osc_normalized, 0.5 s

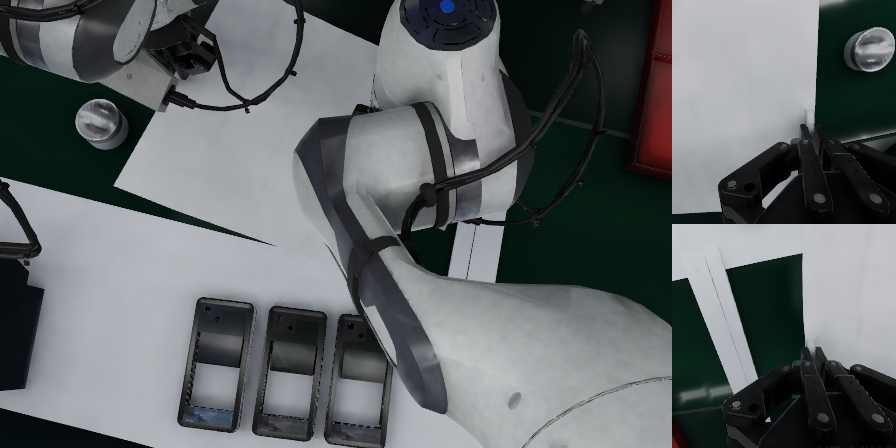R 598 -29 141, 0 0 -100, 18 98 0, 9. L 649 262 141, -1 1 -100, 23 97 1, 8. Camera 346 -15 898, 20 5 -98, 24 -97 0

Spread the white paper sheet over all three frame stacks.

[-0.015, -0.008, 0.004, 0.000, 0.000, 0.000, 1.00, -0.019, -0.005, 0.009, 0.000, 0.000, 0.000, 0.99]
